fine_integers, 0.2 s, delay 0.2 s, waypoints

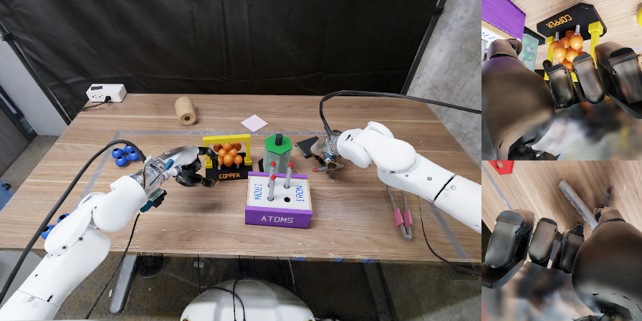R 581 -240 13, 7 -33 -94, -98 -21 0, 24, tips -21 -143 240, -20 -178 240, -3 -138 146, 20 -138 142, 36 -148 131. L 468 102 115, 16 -64 -75, 99 9 14, 38, tips -32 143 230, -32 190 231, -6 148 137, 11 154 131, 27 162 117. Camera 30 23 631, 68 1 -73, 1 -100 -1
58074,-24042,1303,22527,-18192,3966,2447,-2102,-14277,23977,-1960,-17802,24030,-306,-13847,14585,2013,-13765,14181,3609,-14785,13053,46788,10179,11539,17236,17905,-4900,3845,-3169,14306,23029,-3183,18962,23063,-606,14820,13675,1074,15431,13063,2720,16206,11739

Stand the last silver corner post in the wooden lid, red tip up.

57918,-23961,463,22533,-18175,3915,2739,-2055,-14372,23943,-1932,-17701,23997,-304,-13842,14591,2013,-13765,14180,3609,-14785,13053,46831,10180,11487,17181,17916,-4902,4051,-3123,14431,23005,-3172,18927,23054,-603,14816,13681,1067,15443,13048,2720,16206,11739
